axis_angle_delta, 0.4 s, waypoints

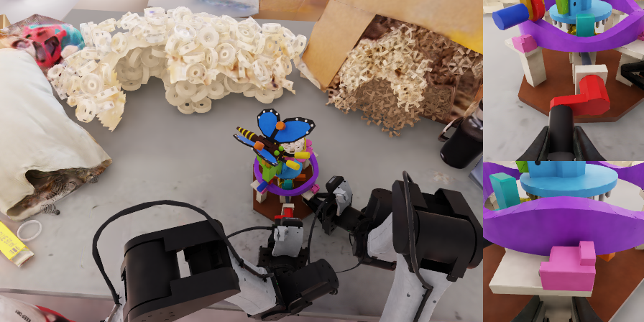R 402 -129 34, 56 80 -22, 82 -58 -1, 17. L 292 -53 53, 95 13 -29, 12 -99 -5, 17. Camera -66 -12 752, 62 8 -78, 13 -99 0

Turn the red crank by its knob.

right position: -0.8 0.0 -1.9; rotation: -0.05 1.00 -0.08 4.3; gripper: 1.1
left position: 0.7 -0.3 4.9; rotation: -0.64 -0.65 0.41 10.6; gripper: 1.0
